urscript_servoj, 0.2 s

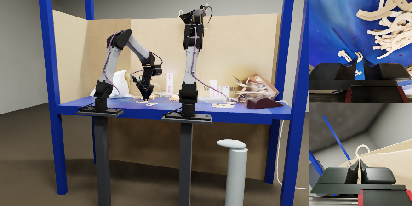R joints 1 117 118 45 -32 68, 525 -100 553, 57 54 61, 81 -30 -50, 5. L joints -29 110 75 -56 -20 -88, 313 89 23, 15 30 -94, 87 -49 -2, 20. Camera -1009 -361 268, 94 28 -19, 28 -96 0
servoj([0.0188, 2.0335, 2.0613, 0.7768, -0.5553, 1.1868]) # right
rq_move(241) # right
servoj([-0.4984, 1.9215, 1.3101, -0.9689, -0.3430, -1.5431]) # left
rq_move(196) # left

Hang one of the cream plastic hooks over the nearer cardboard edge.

servoj([0.0198, 2.1064, 2.1801, 0.7230, -0.5346, 1.1539]) # right
rq_move(255) # right
servoj([-0.5001, 1.9090, 1.2909, -0.9698, -0.3491, -1.5451]) # left
